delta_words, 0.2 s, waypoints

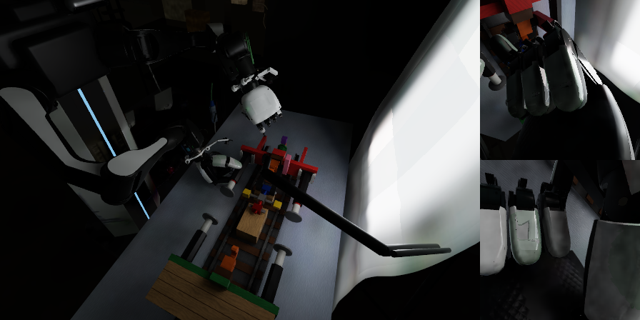R -7 598 510, 82 -3 -58, 0 -100 5, 28, tips 39 95 68, 40 41 73, 23 74 8, 39 72 -5, 53 72 -17. L 56 448 589, -26 95 18, 58 31 -76, 38, tips 28 -104 73, 31 -40 76, 20 -74 9, 32 -73 -5, 47 -73 -20. Camera 679, 0 73 68, 100 0 0

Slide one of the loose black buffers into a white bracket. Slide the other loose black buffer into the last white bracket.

R left 1 tipaway 0 open 15t500502500i500498501m500500500r500500500l500500500 L right 0 tipaway 0 open 5t500500500i500498500l500500500
